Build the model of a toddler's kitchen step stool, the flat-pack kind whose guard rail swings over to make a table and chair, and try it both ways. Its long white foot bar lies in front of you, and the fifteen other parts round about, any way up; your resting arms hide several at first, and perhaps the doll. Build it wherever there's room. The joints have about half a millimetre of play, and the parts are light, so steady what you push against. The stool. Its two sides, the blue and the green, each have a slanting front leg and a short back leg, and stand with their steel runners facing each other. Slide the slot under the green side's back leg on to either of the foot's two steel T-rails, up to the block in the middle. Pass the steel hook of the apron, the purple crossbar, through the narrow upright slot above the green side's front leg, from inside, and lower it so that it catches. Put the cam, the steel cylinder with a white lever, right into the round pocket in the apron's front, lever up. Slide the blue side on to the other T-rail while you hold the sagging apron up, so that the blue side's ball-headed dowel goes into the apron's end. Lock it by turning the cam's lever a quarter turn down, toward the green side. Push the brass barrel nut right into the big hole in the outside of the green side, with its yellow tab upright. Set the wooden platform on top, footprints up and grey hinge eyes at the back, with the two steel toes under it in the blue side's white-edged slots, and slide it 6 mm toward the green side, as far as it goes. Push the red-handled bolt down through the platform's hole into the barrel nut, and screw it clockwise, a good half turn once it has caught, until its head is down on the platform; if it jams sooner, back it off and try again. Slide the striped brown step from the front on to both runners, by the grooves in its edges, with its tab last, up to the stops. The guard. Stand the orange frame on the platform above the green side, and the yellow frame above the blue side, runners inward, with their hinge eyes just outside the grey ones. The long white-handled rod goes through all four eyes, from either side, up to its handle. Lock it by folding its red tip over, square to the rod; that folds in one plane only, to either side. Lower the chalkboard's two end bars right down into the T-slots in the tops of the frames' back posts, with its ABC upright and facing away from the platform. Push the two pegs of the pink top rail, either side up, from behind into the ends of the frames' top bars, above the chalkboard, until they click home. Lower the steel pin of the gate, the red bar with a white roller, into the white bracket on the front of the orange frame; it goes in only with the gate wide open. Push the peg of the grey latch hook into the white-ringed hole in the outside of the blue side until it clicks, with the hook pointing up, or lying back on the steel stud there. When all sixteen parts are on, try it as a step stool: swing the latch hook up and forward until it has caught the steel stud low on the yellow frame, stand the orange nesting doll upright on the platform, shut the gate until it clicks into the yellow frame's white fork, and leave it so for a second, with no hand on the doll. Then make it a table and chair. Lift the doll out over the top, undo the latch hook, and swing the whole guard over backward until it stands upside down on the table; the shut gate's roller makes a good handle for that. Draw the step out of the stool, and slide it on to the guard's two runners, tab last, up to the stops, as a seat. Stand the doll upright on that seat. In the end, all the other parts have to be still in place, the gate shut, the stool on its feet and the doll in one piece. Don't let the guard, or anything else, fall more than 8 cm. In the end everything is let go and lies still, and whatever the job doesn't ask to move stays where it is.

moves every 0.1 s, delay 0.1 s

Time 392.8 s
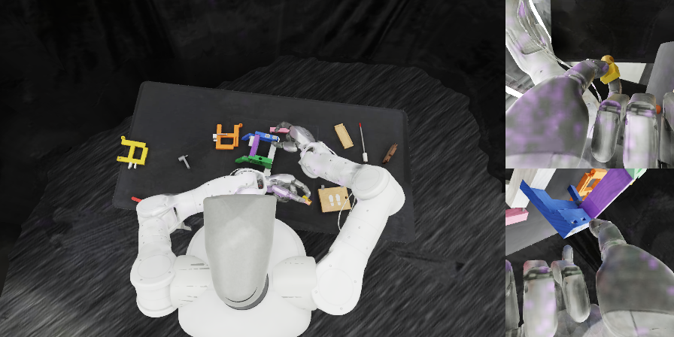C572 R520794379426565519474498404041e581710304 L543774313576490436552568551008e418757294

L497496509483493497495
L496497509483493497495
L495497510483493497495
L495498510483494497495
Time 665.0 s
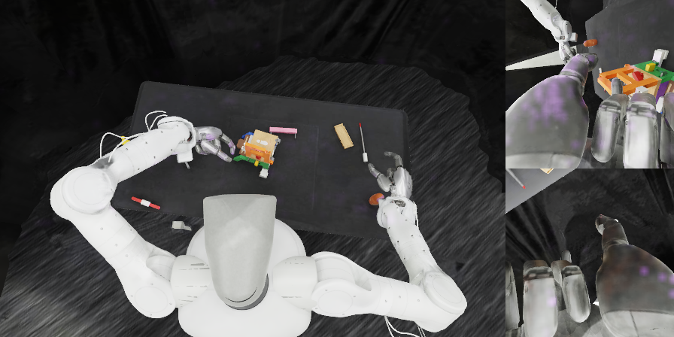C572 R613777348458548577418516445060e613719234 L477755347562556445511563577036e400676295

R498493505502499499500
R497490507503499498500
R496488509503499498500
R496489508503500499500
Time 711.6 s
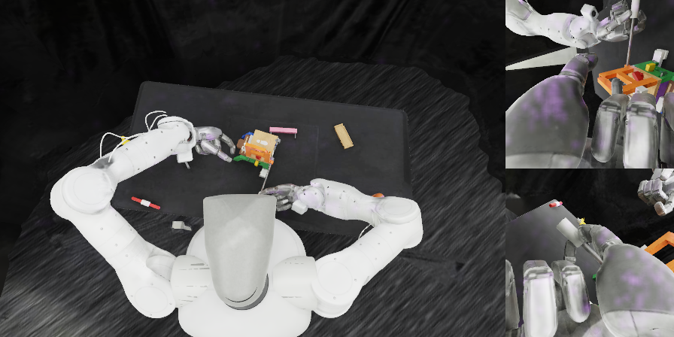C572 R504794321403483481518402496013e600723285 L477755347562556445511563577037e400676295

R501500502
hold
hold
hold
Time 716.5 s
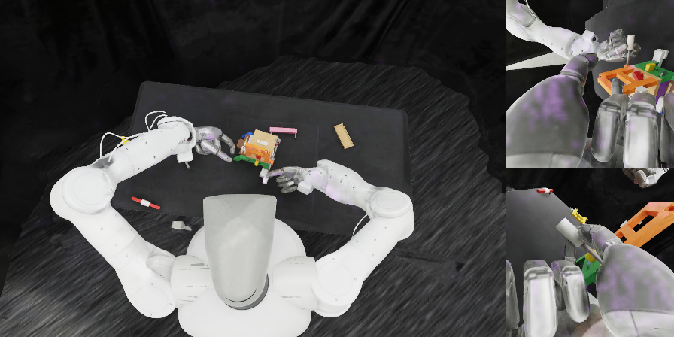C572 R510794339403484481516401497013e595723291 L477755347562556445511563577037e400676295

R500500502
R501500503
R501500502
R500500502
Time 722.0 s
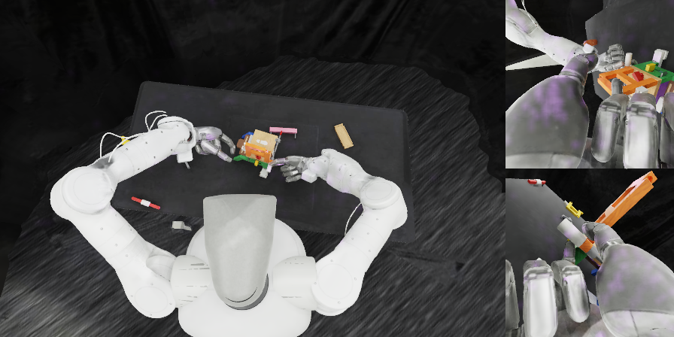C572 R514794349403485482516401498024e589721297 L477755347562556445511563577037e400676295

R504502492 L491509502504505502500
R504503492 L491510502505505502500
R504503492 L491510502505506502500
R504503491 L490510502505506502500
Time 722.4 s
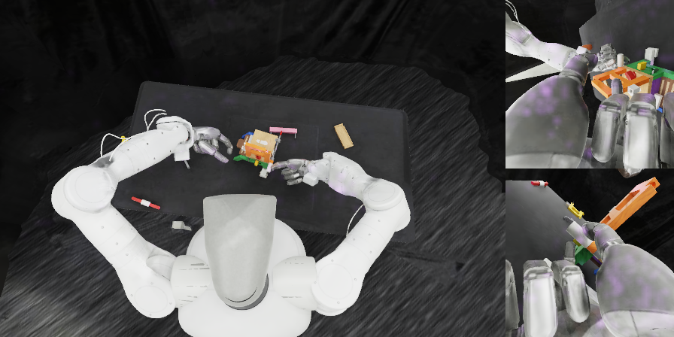C572 R516794346403485482516401498024e591720296 L473759348556562445516558580037e399678296

R503502494 L490510501505506502500
R502501496 L491510502506506502500
R502501496 L491510502506506502500
R502501496 L490510502505505502500
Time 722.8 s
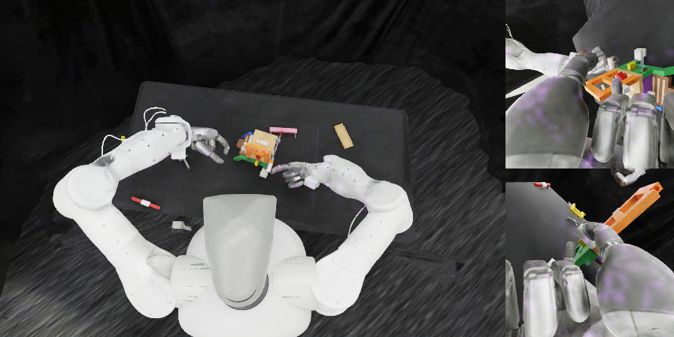C572 R517795344403485482516401498024e592720295 L470763349549568445522551583037e399679297

R501501498 L492507502504504502500
L493508502504504502500
L492509502505506502500
L490510502505506502500
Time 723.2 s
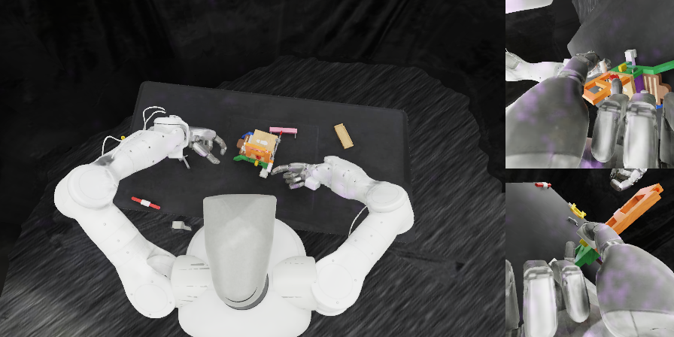C572 R517795343403485482516401498024e593720294 L466767350543573447526546585037e399680297

L490510502505506502500
L493508501504504501500
L493508501504504501500
L491509502505506502500
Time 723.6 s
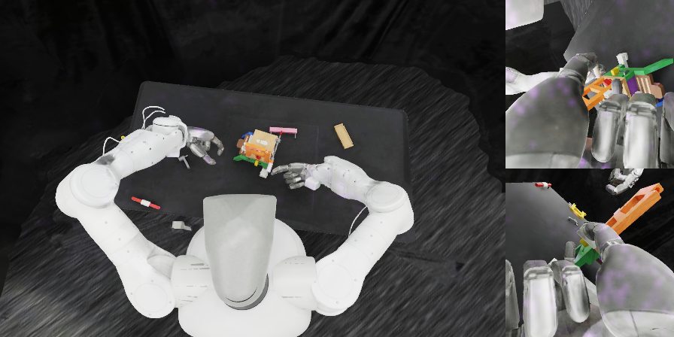C572 R517795343403485482516401498024e593720294 L462771350538577449532541586037e399682298

L491510502505506502500e493510500
L491510502505506502500e492511499
L492508501504504502500
L493507502504504501495
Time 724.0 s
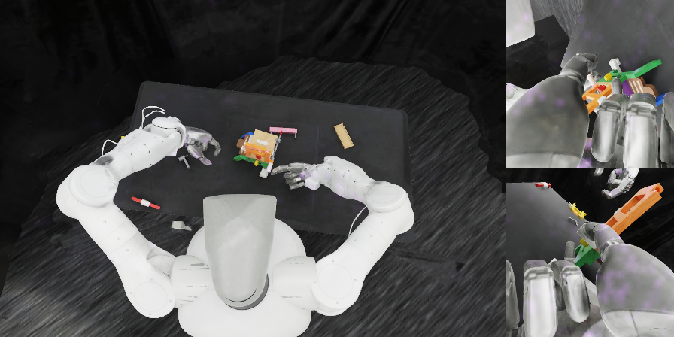C572 R517795343403485482516401498024e593720294 L459775351531582452538535585037e397685298

L491509502505506502495
L490510502506506502500
L491510502506506502500e493510499
L493508501504504502500e492510498
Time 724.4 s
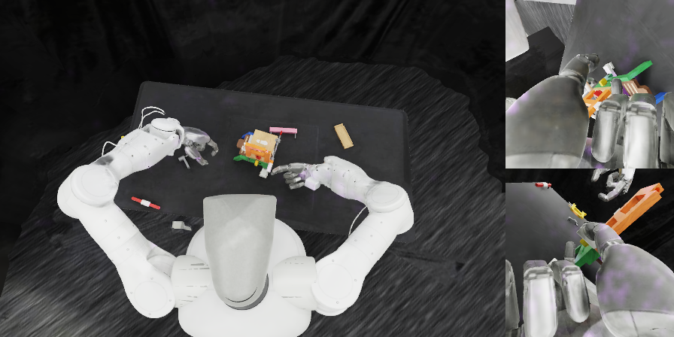C572 R517795343403485482516401498024e593720294 L455779352524587457546529584034e397687299

L493508501503504501500
L491509502505506502500
L490510502505506502500
L491510502505506502500
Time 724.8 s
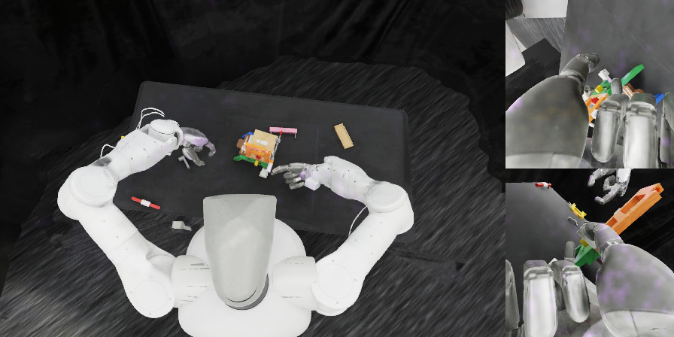C572 R517795343403485482516401498024e593720294 L452782353520590461550525583034e395689299

L493508501504504502500e494508498
L493507501504504501500e493509497
L491509501505505502500
L491510502505506502500
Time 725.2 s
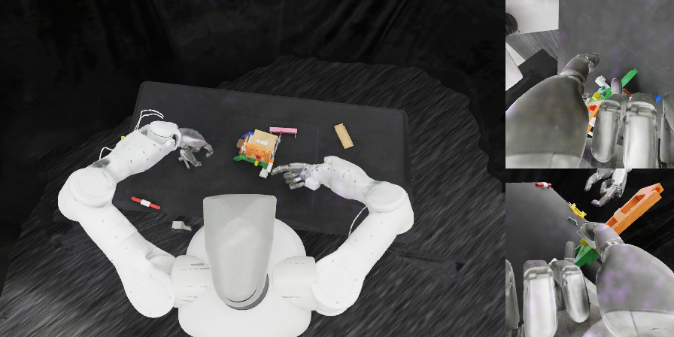C572 R517795343403485482516401498024e593720294 L448786354515593466556521581034e394692298

L490510502505506502500
L493508501504505502500
L493508501504505501500
L491509502505506502500e495508498
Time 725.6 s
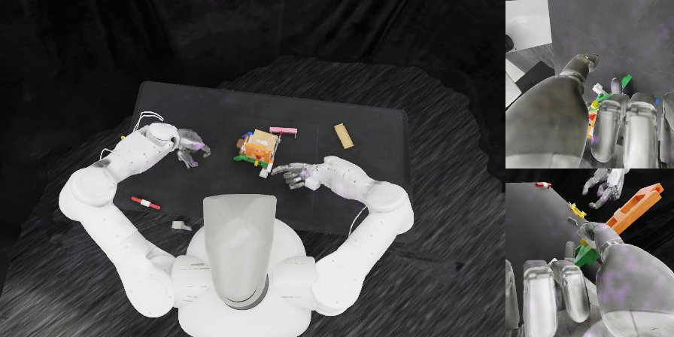C572 R517795343403485482516401498024e593720294 L444790355509596472562516576034e394693299

L490510502505506502500e495508498
L490510502505505502500
L493508501504504502500
L493508501504504501500
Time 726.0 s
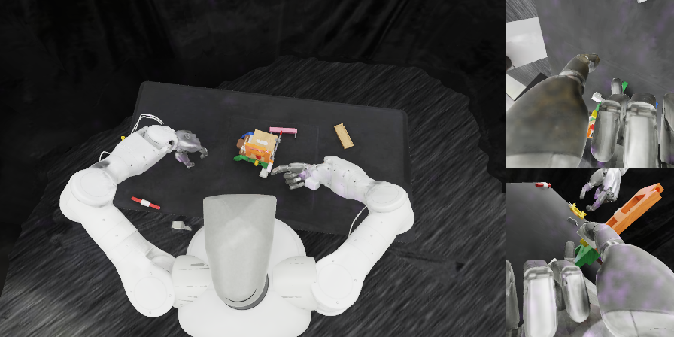C572 R517795343403485482516401498024e593720294 L441793355505597478567513573034e393695299

L491509502505506502500
L490510501505506502500
L491510501506506502500
L493508501504504502500
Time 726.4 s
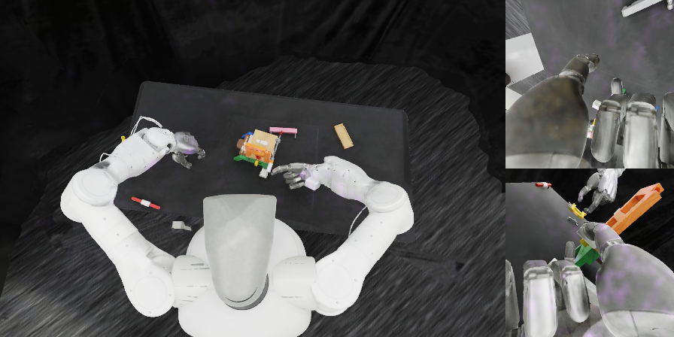C572 R517795343403485482516401498024e593720294 L437797356501599486573509568034e393697299

L493508502504504502500
L492509502505505502500
L492508501504505501500
L493507501504505501500
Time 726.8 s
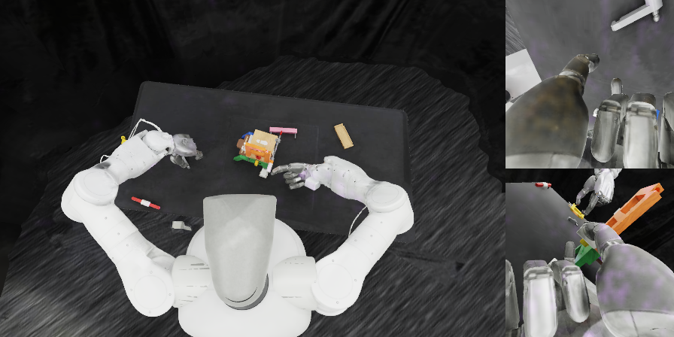C572 R517795343403485482516401498024e593720294 L434801357498600492577506563034e393698299

L493507501503504502500
L494506501503503502500
L497504501
L497504501502502500500
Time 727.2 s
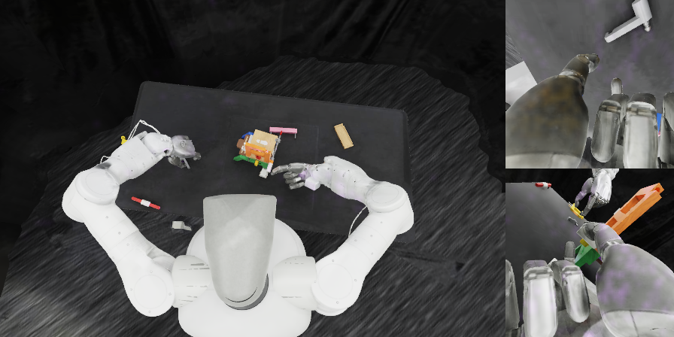C572 R517795343403485482516401498024e593720294 L432803357496600497580505559034e393699300

L496504501502503501500
L495504500502502501500e504498503
L496504501502502501500
L497503501502502501500
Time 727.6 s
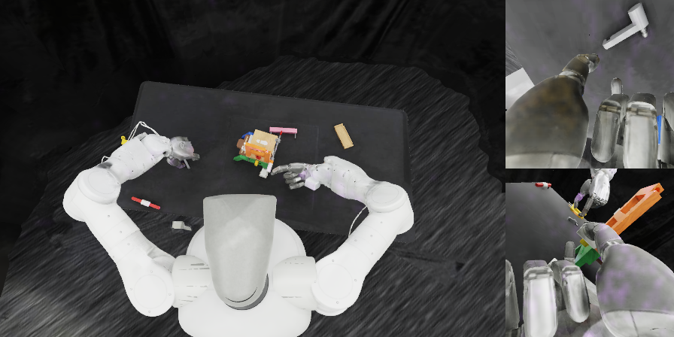C572 R517795343403485482516401498024e593720294 L430805358495600500582504557034e393699300

L497503501502502501500
L497503501502502500500
L498503500
L497503500501501501500
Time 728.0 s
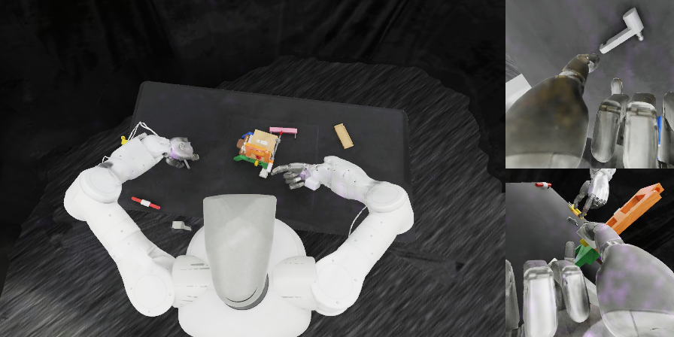C572 R517795343403485482516401498024e593720294 L429806358494600503584503554034e394699301

L497503501502502501500
L498503501
L498502500501501500500e506497504
L498502500501502501500e507496505
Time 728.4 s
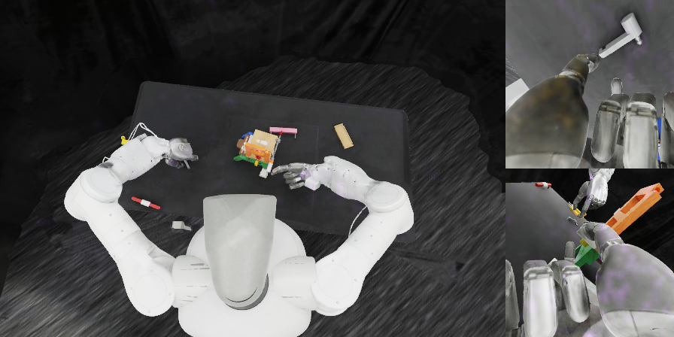C572 R517795343403485482516401498024e593720294 L428807358494600505585503553034e394700301

L498502501
L497503501502502501500
L497503501
L498502500
